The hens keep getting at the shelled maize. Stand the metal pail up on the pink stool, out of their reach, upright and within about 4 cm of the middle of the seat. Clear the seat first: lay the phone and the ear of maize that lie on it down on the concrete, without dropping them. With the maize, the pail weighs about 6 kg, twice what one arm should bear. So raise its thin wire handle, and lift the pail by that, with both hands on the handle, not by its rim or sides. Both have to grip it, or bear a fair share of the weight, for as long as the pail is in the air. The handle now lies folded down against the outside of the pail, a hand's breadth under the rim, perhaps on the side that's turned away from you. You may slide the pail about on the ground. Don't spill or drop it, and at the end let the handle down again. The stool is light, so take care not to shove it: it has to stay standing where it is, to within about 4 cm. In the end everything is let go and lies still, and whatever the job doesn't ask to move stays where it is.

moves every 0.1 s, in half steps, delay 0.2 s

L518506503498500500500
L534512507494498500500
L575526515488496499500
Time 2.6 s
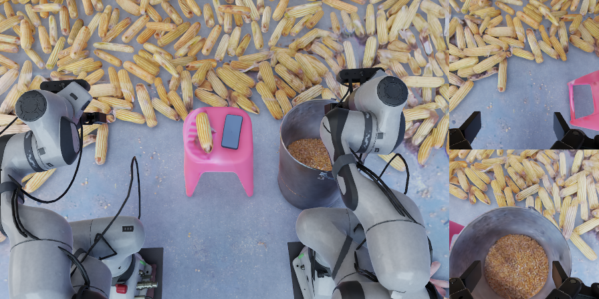C560 R589759431500587549600498504088e576713280 L395758422500588548600498504088e418714273

L613538523480494497500
L643548530476494495500
L653550533472494495500
L655548537472494493495
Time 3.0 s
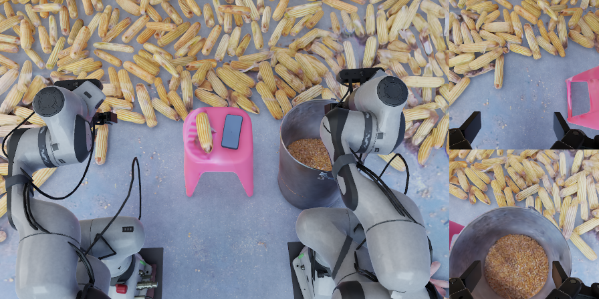C560 R589759431500587549600498504088e576713280 L407763424498590543600500506088e419710276

L654542539472492493495
L654542541470492493494
L656542541470492493500
L658544541468492493500
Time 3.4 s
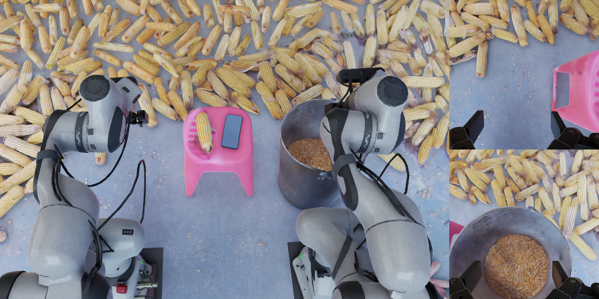C560 R589759431500587549600498504088e576713280 L428771428497595532600500508083e418701287

L660544539468490493500
L662544539468490493500
L664544539468490495500
L664544539468490493495
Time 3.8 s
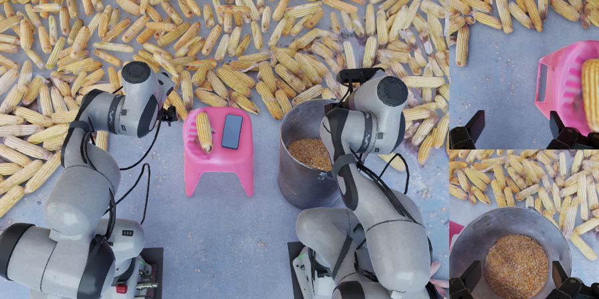C560 R589759431500587549600498504088e576713280 L446777432497598521599500510081e420693302

L662544539468490493495
L633536536472492495500
L603526533476494497500
L559512527484494499500
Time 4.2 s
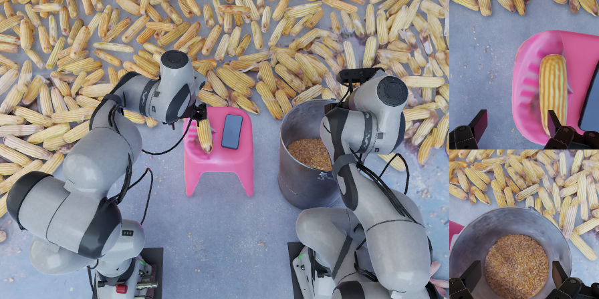C560 R589759431500587549600498504088e576713280 L469785435499600509599500513076e423687323

L529500519492494502500
L511492513496496502500
L504488508
L502486504
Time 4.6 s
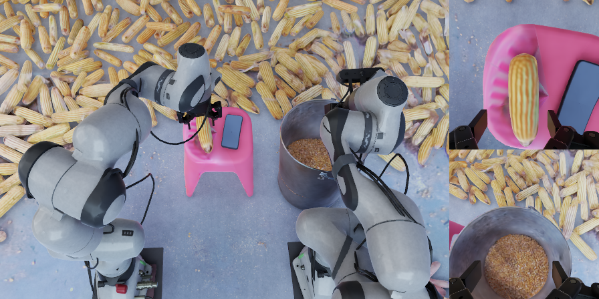C560 R589759431500587549600498504088e576713280 L479789438501600501599498515076e423686336

L500488504
L500490504
L502496502
L502500502
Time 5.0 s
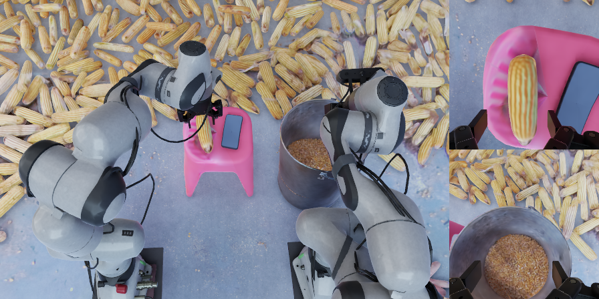C560 R589759431500587549600498504088e576713280 L479788439501600500599499515076e423686337

hold
hold
hold
hold
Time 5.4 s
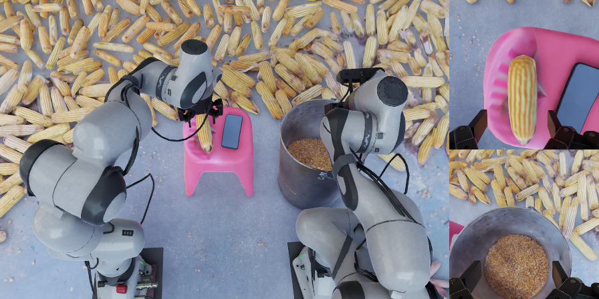C560 R589759431500587549600498504088e576713280 L479787439500600500599500516076e424686337

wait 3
L502518498
L506536496
L508566496500498500500
L508590498
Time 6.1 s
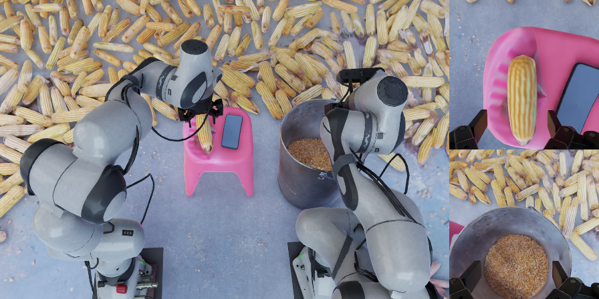C560 R589759431500587549600498504088e576713280 L479788439500600500599500516076e424686339

L504588500
L502574500
L500546502
L500522504
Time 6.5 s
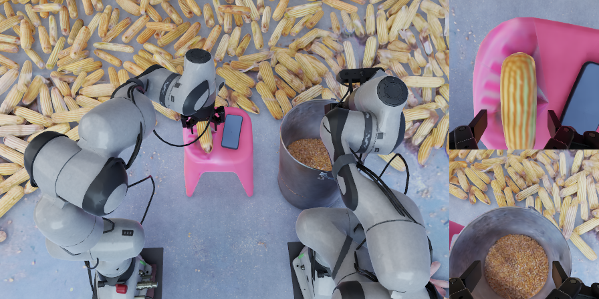C560 R589759431500587549600498504088e576713280 L480798438499600498599501516076e424687343

L500510504506498498460
L500504502506498498460
L498504502506500500460
L498504502506500500460
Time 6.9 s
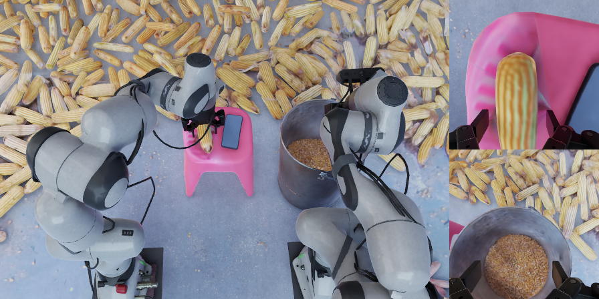C560 R589759431500587549600498504088e576713280 L481802438500600497599501517063e424687346

L496506500506500500460
L498504498504500498460
L498504498504500498460
L498506498502500498460
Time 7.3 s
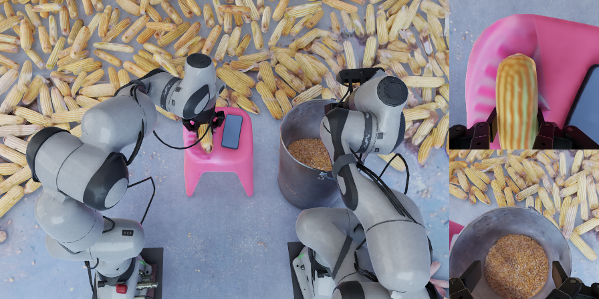C560 R589759431500587549600498504088e576713280 L481802439499600499599501517047e424687345

L498506498
L498506498
L498506498
L498506498
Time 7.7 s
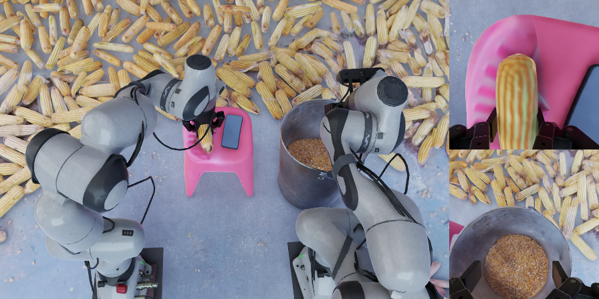C560 R589759431500587549600498504088e576713280 L481802439499600500599500516047e424687344

L498494498
L498482498
L498456498
L498428498
L498420496
L500418494
L504438490
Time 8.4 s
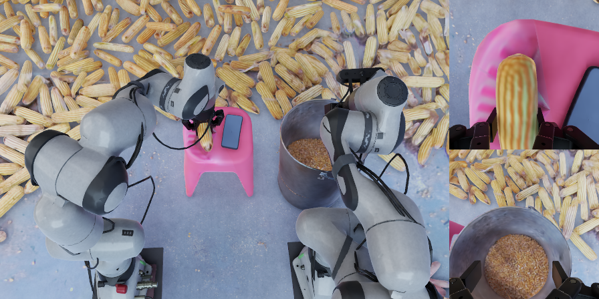C560 R589759431500587549600498504088e576713280 L480797440499600502599501517047e424687342

L506458490494502498490
L507474488492502498490
L507480488492502498490
L509482488492502496490
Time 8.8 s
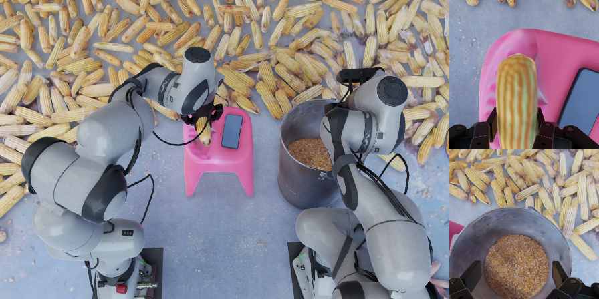C560 R589759431500587549600498504088e576713280 L479792440498600504598501518047e424686339

L508480490492502496490
L506482492492502498490
L504486496496504498490
L504492498
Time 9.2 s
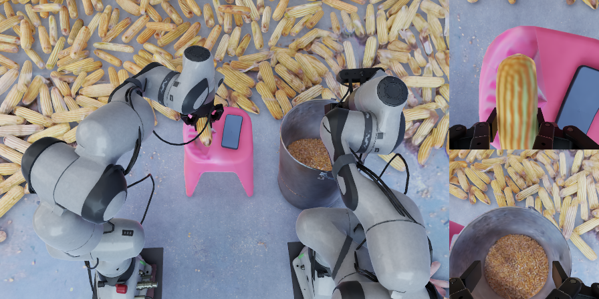C560 R589759431500587549600498504088e576713280 L480791439499600501598501518047e424686339

hold
hold
hold
hold
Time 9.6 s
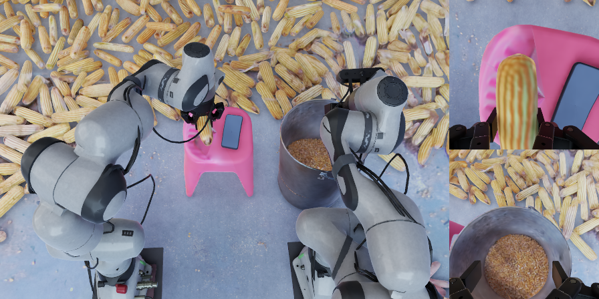C560 R589759431500587549600498504088e576713280 L481789439500600501599500517047e424686339

hold
L484502497
L470500497
L430498491
L397496485
L365496480
L347494475
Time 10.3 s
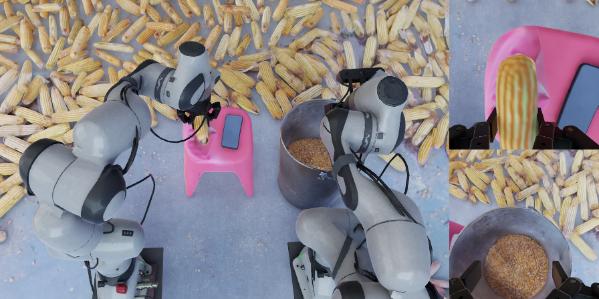C560 R589759431500587549600498504088e576713280 L474789439501600499599499516047e423686336

L341494473
L341494469
L343494469
L345496469
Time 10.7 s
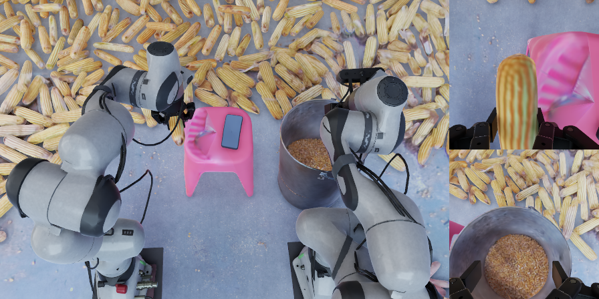C560 R589759431500587549600498504088e576713280 L455788437501600499599499516047e421686328

L345498469
L345498471
L345514473
L345528475502500508490
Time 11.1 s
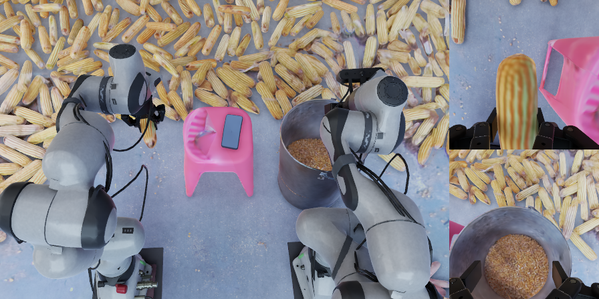C560 R589759431500587549600498504088e576713280 L430787434503600500599497517047e419687319

L365566478500500508490
L385598483502500508490
L420630490502502508490
L448652496502502508490
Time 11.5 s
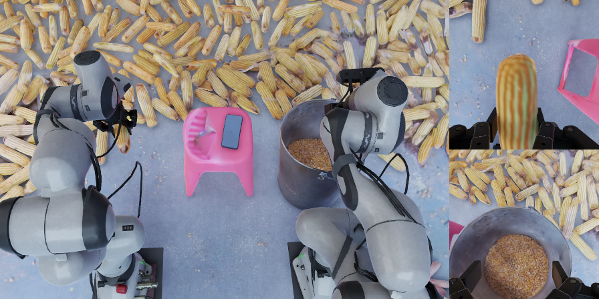C560 R589759431500587549600498504088e576713280 L410792430504600500598496518047e418687318

L470662501502502508490
L482666505500502508490
L486666505500502508490
L488666507500504508490
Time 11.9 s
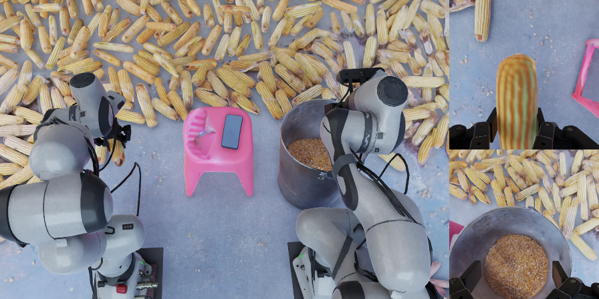C560 R589759431500587549600498504088e576713280 L405810429503600500598497518047e416686325

L492666508500502506490
L494668508
L496668506
L500670506
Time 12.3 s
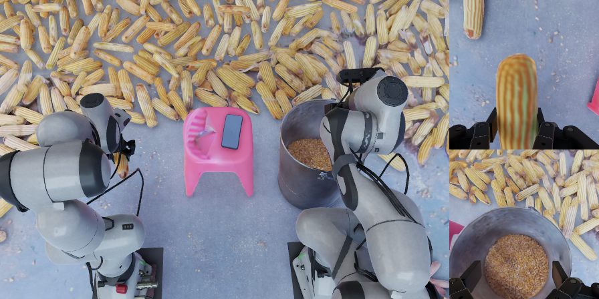C560 R589759431500587549600498504088e576713280 L403836429502600500599499517047e412687347

L504670506
L504670510
L507658514
L511646517
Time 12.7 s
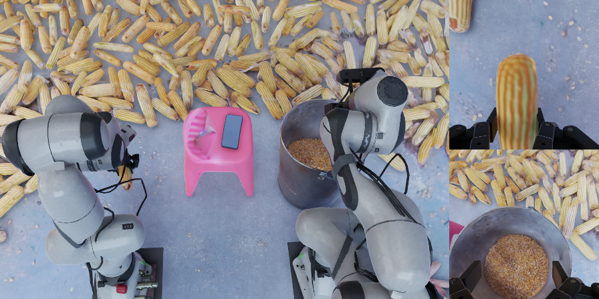C560 R589759431500587549600498504088e576713280 L402858428500600499599500517047e408695371

L513616517
L515588515
L513562515
L513546513
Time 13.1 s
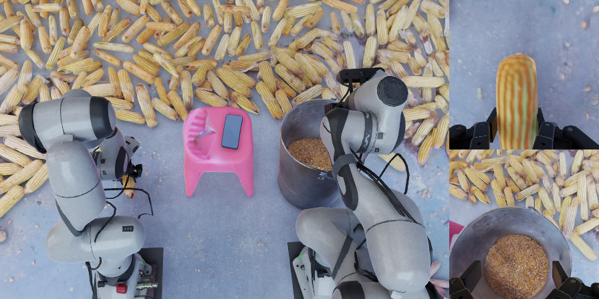C560 R589759431500587549600498504088e576713280 L402876428500600498599501517047e406706388

L514530511
L516518507
L516512505504500500521
L516508505504500500521
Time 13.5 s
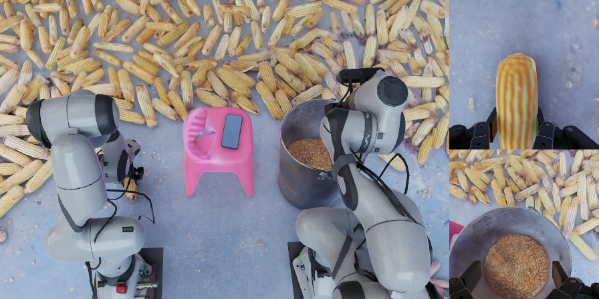C560 R589759431500587549600498504088e576713280 L401881429500600498599501517047e406711394

L516508505504500498521
L516508503504498498515
L514508499504498498506
L512508497
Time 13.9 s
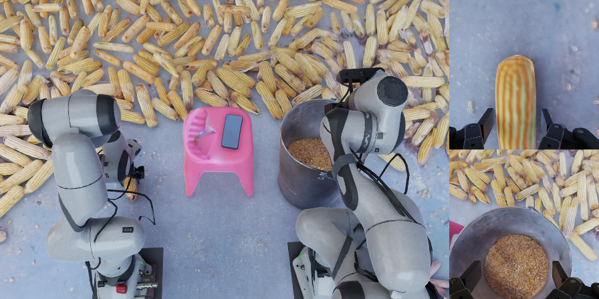C560 R589759431500587549600498504088e576713280 L402881430499600499599501516068e406712394

L508504494
L506502496
L504498496
L504496498
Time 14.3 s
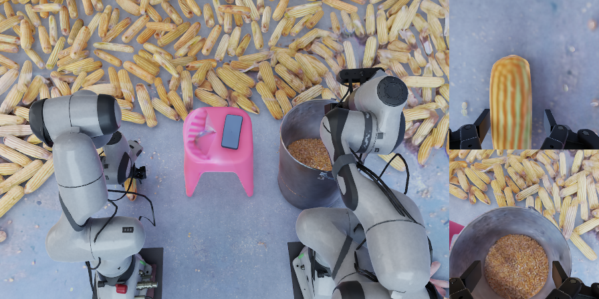C560 R589759431500587549600498504088e576713280 L403882430500600500599500517068e406713395

L502496498
L500496498
L500496498
L500496498
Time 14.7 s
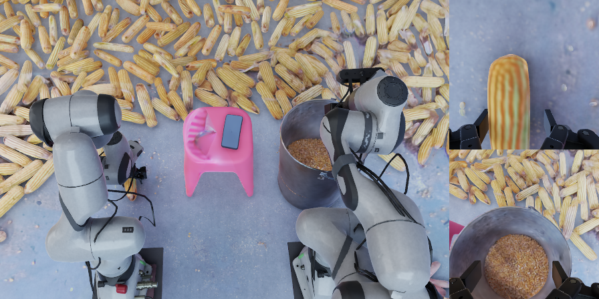C560 R589759431500587549600498504088e576713280 L403882430500600501599500517068e406713395

L500496498
L498496500
L498496500
L498496500
L498496500
L498496500
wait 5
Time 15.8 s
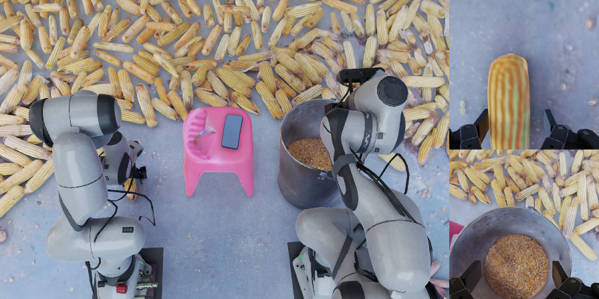C560 R589759431500587549600498504088e576713280 L403882430500600501599500517068e406712394

L500482500
L500464500
L500420500
L500384496
L500352494
L498334492
L497326488
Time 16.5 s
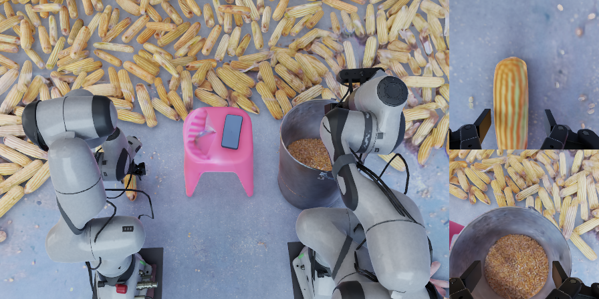C560 R589759431500587549600498504088e576713280 L404870431500600501598499518068e406704384

L497326484
L499330482
L503334484
L505336486
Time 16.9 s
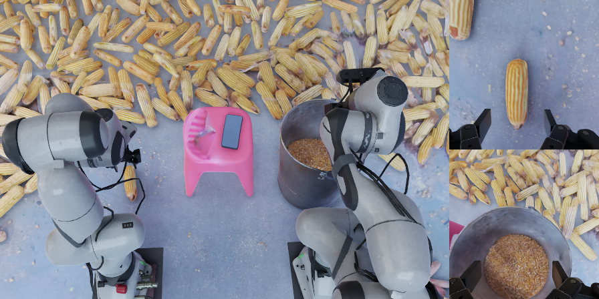C560 R589759431500587549600498504088e576713280 L403846432499600501598500519068e409691360

L507338488
L508338490
L512338495
L516336501500504496500
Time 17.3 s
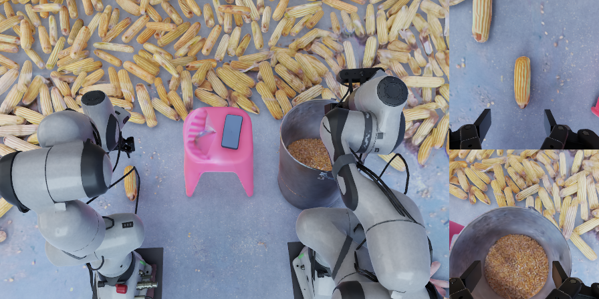C560 R589759431500587549600498504088e576713280 L402826430498600500598502519068e415686339

L518336505500504494500
L538342508498508494500
L556348510498510492500
L595380516498514492500
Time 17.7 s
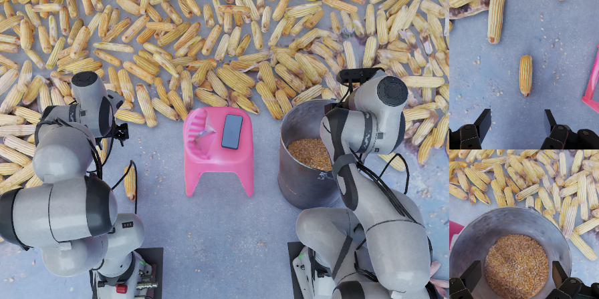C560 R589759431500587549600498504088e576713280 L401802429496600501598504519068e419687320

L629412520498516492500
L655454523496516492505
L667484523496516494505
L669502523494514494506
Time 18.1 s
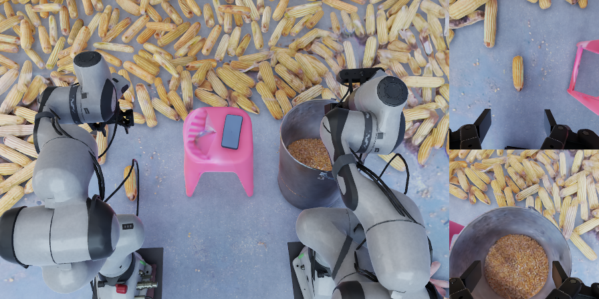C560 R589759431500587549600498504088e576713280 L412785430497600502599503514068e421689312

L669510525494514494500
L671512530494514492505
L673512536494514492500
L674512540496514492500
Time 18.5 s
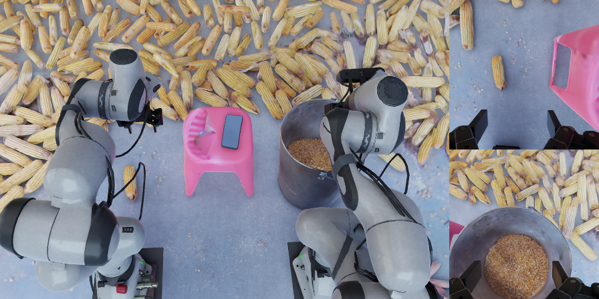C560 R589759431500587549600498504088e576713280 L437785431496600502600504505076e421689314

L676514540496514492500
L680514540496514490500
L681516538494514490500
L680516540494514492507
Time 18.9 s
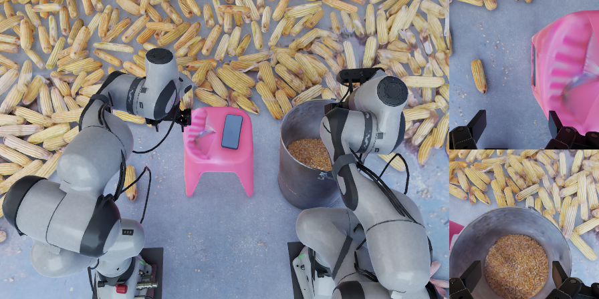C560 R589759431500587549600498504088e576713280 L456786433496600503600504498078e422687321

L680516540494514492507
L678516542496514494507
L676518542496514494500
L650516539494512494500
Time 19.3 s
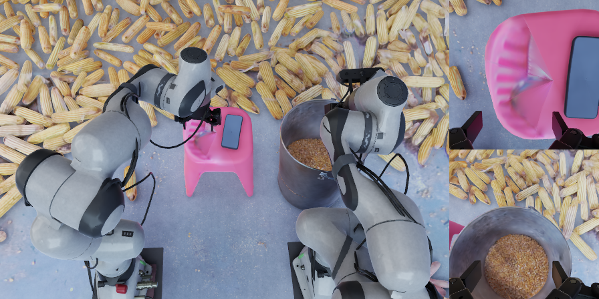C560 R589759431500587549600498504088e576713280 L482788435498600502599503489085e424687335

L625514536494508494500
L585510532494504494500
L553506526496502496500
L533504519
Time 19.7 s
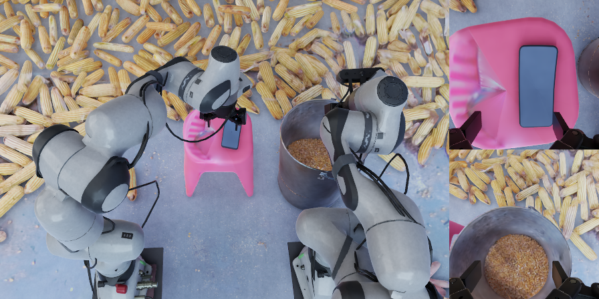C560 R589759431500587549600498504088e576713280 L498790437498600502599502484087e426688346

L525500515
L523498513
L524498511
L522500509
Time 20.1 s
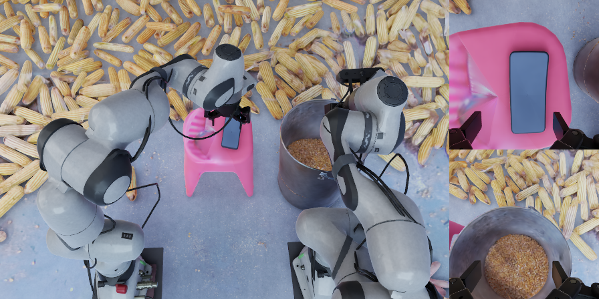C560 R589759431500587549600498504088e576713280 L501790439499600502599501484087e426688351

L514504507
L506504502
hold
L496498500
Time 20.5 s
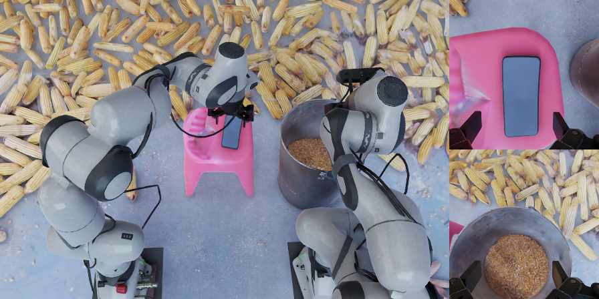C560 R589759431500587549600498504088e576713280 L504791440500600501599500484087e427689353

L496496498
L496496498
L496498498
L496498498
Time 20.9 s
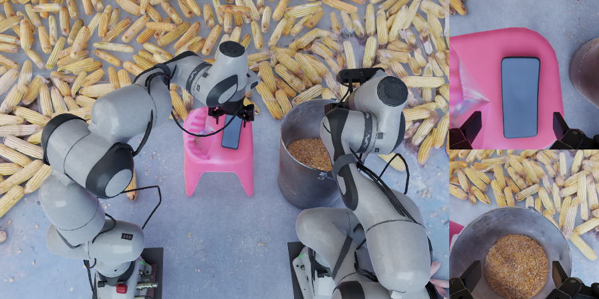C560 R589759431500587549600498504088e576713280 L504791440500600500599500484087e427689354

L496498498
L496498498
L496498498
L496498498
L496498498
L496500498
hold
L498502498
L498504498
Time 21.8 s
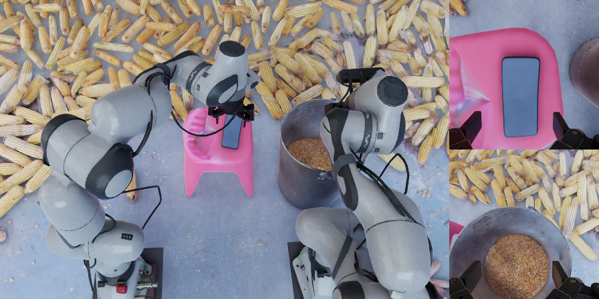C560 R589759431500587549600498504088e576713280 L504790440500600500599500484087e427689354

L498504498
hold
hold
hold
hold
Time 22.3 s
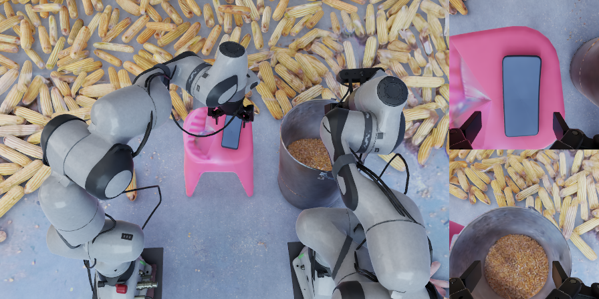C560 R589759431500587549600498504088e576713280 L503791440500600500599500484087e427689354

hold
L504516504
L506534508
L508562510
L511586513
L514584511
L516572509
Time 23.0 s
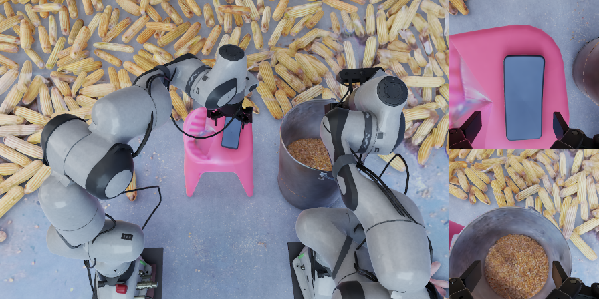C560 R589759431500587549600498504088e576713280 L502796440499600501599502483087e427690355

L516544509
L514522509
L514510509500500498460
L514506509500500498460
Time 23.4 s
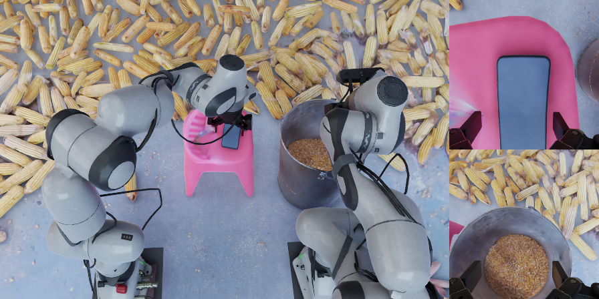C560 R589759431500587549600498504088e576713280 L502804440499600500599501483087e427691359

L514504509500500498460
L514504509500500498460
L510506508500500498460
L508506508500500498460
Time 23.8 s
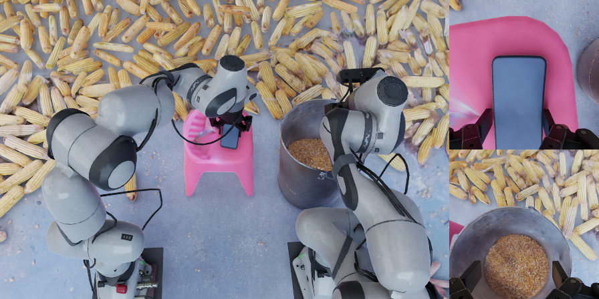C560 R589759431500587549600498504088e576713280 L503804440499600500599501483061e427691359

L508506508500500498460
L506506508500500498460
L506506508
L506506508
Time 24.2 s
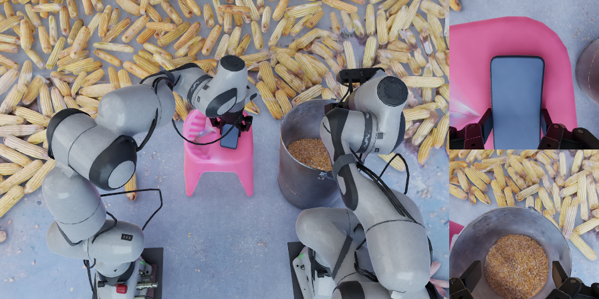C560 R589759431500587549600498504088e576713280 L503804440499600500599501483061e427691359

L506506508
L506506508
L506494508
L506484508
L506456506
L506428504
L504422500
L498422492
L495442486
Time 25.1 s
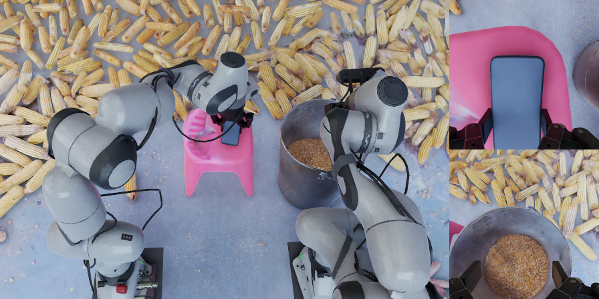C560 R589759431500587549600498504088e576713280 L504801442500600502599500484061e427691359

L495458480
L495472478494502500490
L495478478494502500490
L497478478494502498490
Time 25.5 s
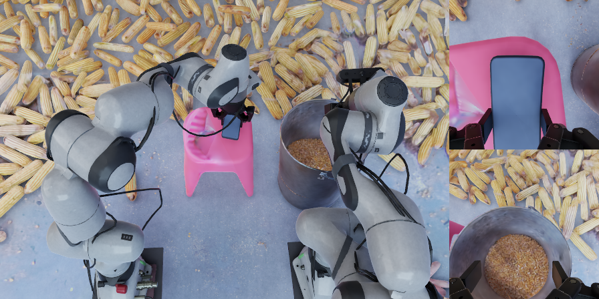C560 R589759431500587549600498504088e576713280 L504795444499600503599501484061e427690358

L497478478494502498490
L497478482
L495482488
L496490494
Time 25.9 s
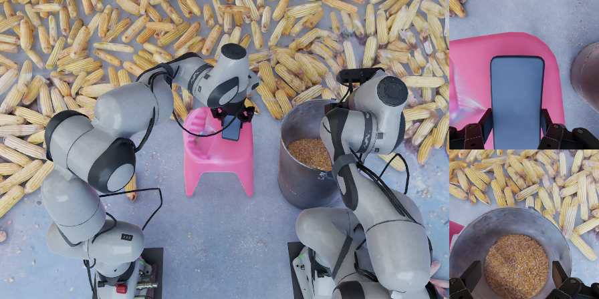C560 R589759431500587549600498504088e576713280 L504793442500600501599500484061e427690357

L496498498
L496504502
L498508502
L498508502
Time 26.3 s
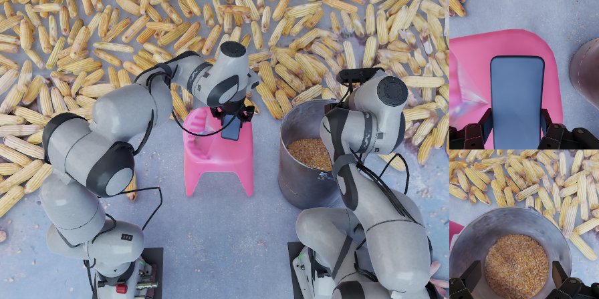C560 R589759431500587549600498504088e576713280 L504791441500600501599500483061e427690355

L500508500
L502506500
L504504500
L504504500
